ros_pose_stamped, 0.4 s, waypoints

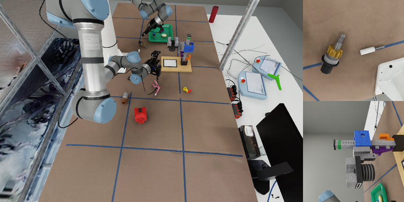R 416 -165 236, 47 88 -10, -3 -10 -100, 72. L 258 234 155, -71 -11 -70, -11 -96 26, 49. Camera 410 -1103 1005, -3 57 -82, 100 6 1
right_pose: {position: {x: 0.4161, y: -0.1648, z: 0.2359}, orientation: {x: -0.721, y: 0.171, z: -0.169, w: 0.650}}
right_gripper: {position: 0.0719}
left_pose: {position: {x: 0.2579, y: 0.2339, z: 0.1552}, orientation: {x: 0.915, y: -0.101, z: -0.377, w: 0.099}}
left_gripper: {position: 0.0489}

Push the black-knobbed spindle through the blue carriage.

right_pose: {position: {x: 0.4160, y: -0.1646, z: 0.2360}, orientation: {x: -0.722, y: 0.171, z: -0.170, w: 0.649}}
right_gripper: {position: 0.0723}
left_pose: {position: {x: 0.2160, y: 0.2612, z: 0.1152}, orientation: {x: 0.953, y: -0.243, z: -0.125, w: -0.131}}
left_gripper: {position: 0.0492}
